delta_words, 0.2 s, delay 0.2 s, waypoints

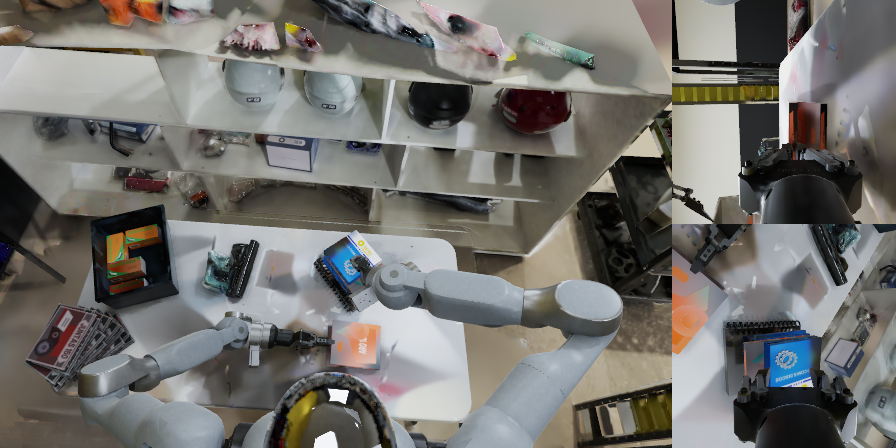R 74 1098 484, -24 83 51, -49 -56 67, 57. L 13 1253 320, 98 19 -5, -19 98 1, 6. Camera 1294, 1 87 50, 100 -1 0

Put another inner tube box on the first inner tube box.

R right 4 up 1 near 6 tipaway 2 ccw 1 tipleft 1 close 1 L near 1 tipaway 0 close 6
